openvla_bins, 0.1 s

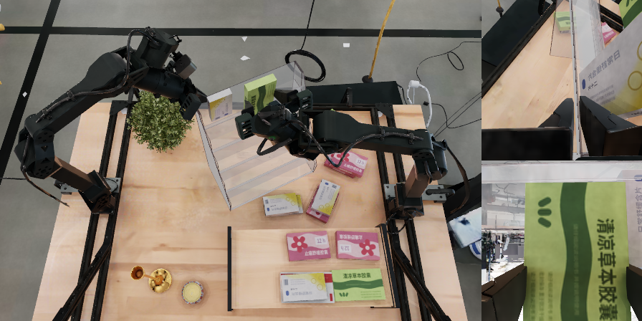R 47 -147 808, -39 -61 70, -91 38 -17, 65. L -93 -158 869, 72 15 68, 42 69 -59, 3. Camera 1058, -1 -40 -92

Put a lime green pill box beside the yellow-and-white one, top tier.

127 129 128 128 128 127 188 128 128 128 128 128 128 0
